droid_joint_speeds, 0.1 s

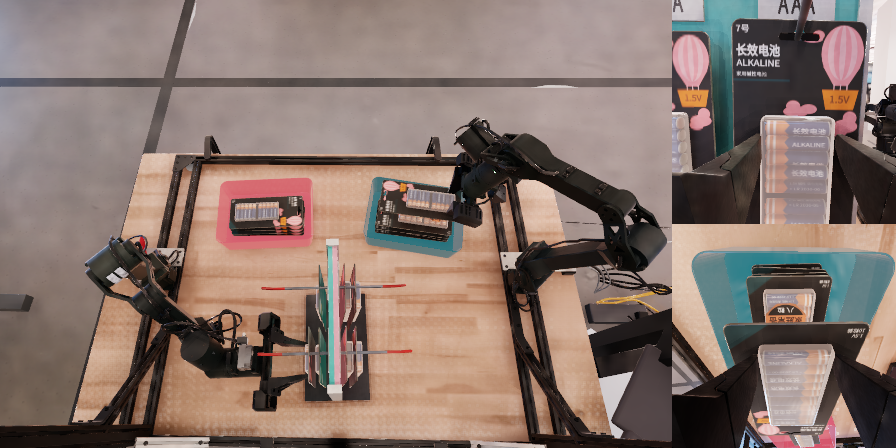R joints -47 72 57 -61 -12 142, 162 -267 151, 5 33 -94, -99 15 1, 50. L joints -44 111 40 86 -45 10, -218 66 221, 3 -98 21, -100 -3 1, 50. Camera -312 -7 1026, 42 2 -91, 1 -100 -1

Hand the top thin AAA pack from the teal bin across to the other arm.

[0.02, 0.00, 0.09, -0.08, 0.01, 0.02, 0.90, 0.04, 0.08, 0.07, 0.05, 0.04, 0.01, 0.89]
